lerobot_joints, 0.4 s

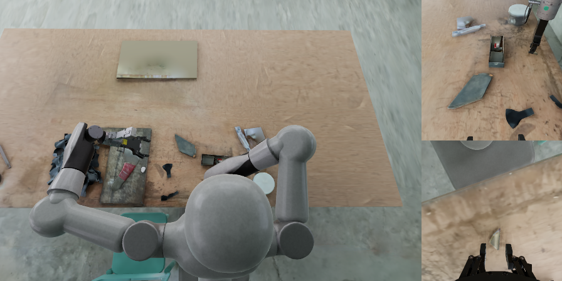R joints 105 5 -131 -117 23 29 41, 216 -12 30, 1 -1 -100, 34 94 0, 30. L joints -98 72 118 -74 -50 -15 -76, 392 328 160, 0 -70 -71, -100 1 0, 69. Camera 55 36 1179, 34 -2 -94, -2 -100 2
{"right_j1.pos": 105.4, "right_j2.pos": 5.1, "right_j3.pos": -130.6, "right_j4.pos": -117.5, "right_j5.pos": 23.3, "right_j6.pos": 29.2, "right_j7.pos": 41.2, "right_grip.pos": 43, "left_j1.pos": -98.0, "left_j2.pos": 72.5, "left_j3.pos": 117.9, "left_j4.pos": -73.9, "left_j5.pos": -50.1, "left_j6.pos": -14.5, "left_j7.pos": -76.3, "left_grip.pos": 100}

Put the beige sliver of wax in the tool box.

{"right_j1.pos": 100.8, "right_j2.pos": 5.7, "right_j3.pos": -130.7, "right_j4.pos": -115.8, "right_j5.pos": 20.4, "right_j6.pos": 30.2, "right_j7.pos": 41.6, "right_grip.pos": 40, "left_j1.pos": -98.0, "left_j2.pos": 72.5, "left_j3.pos": 117.9, "left_j4.pos": -73.9, "left_j5.pos": -50.1, "left_j6.pos": -14.5, "left_j7.pos": -76.3, "left_grip.pos": 100}
